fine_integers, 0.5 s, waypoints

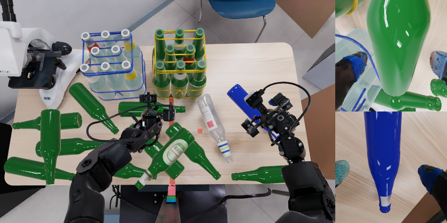R 342 -324 100, 38 -8 -92, 60 -74 31, 93. L 369 96 50, 43 19 -88, -90 2 -44, 79. Camera 155 -4 873, 25 2 -97, -1 -100 -2
34188,-32445,9952,27015,10176,5014,9280,36873,9553,4967,-19133,18661,-2535,7868

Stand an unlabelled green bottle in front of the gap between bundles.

34181,-32438,9944,27012,10188,5006,9280,37606,9829,3710,-19070,18631,-2552,7830
